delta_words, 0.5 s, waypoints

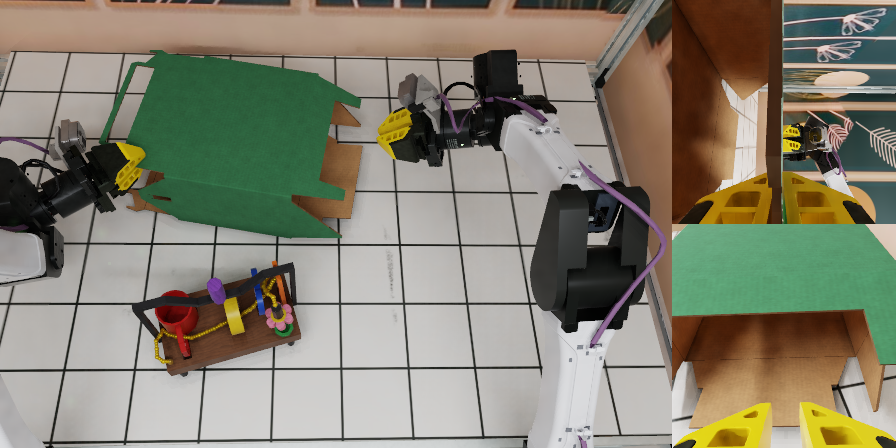R 111 734 513, -91 39 13, 15 2 99, 13. L -259 734 464, 80 0 60, 0 -100 1, 3. Camera 859, 4 90 44, 100 -5 0

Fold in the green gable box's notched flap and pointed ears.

R left 18 up 16 away 18 tipaway 1 tipleft 3 open 42 L away 1 tipaway 0 close 3
